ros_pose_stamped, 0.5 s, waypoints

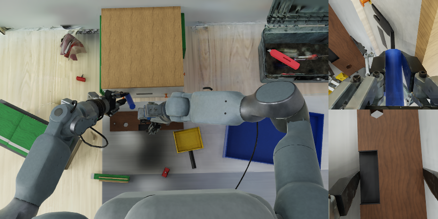R 331 98 12, 0 42 -91, 100 -1 0, 80. L 401 159 157, 39 -52 -76, 82 -17 54, 20. Camera 133 31 1330, 18 -1 -98, -3 -100 0
right_pose: {position: {x: 0.3306, y: 0.0985, z: 0.0124}, orientation: {x: -0.693, y: -0.688, z: -0.153, w: 0.153}}
right_gripper: {position: 0.0799}
left_pose: {position: {x: 0.4014, y: 0.1589, z: 0.1567}, orientation: {x: 0.763, y: 0.544, z: 0.009, w: 0.348}}
left_gripper: {position: 0.0198}

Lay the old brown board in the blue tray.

right_pose: {position: {x: 0.3299, y: 0.0970, z: 0.0160}, orientation: {x: -0.693, y: -0.688, z: -0.153, w: 0.153}}
right_gripper: {position: 0.0392}
left_pose: {position: {x: 0.4014, y: 0.1589, z: 0.1567}, orientation: {x: 0.764, y: 0.544, z: 0.009, w: 0.348}}
left_gripper: {position: 0.0000}
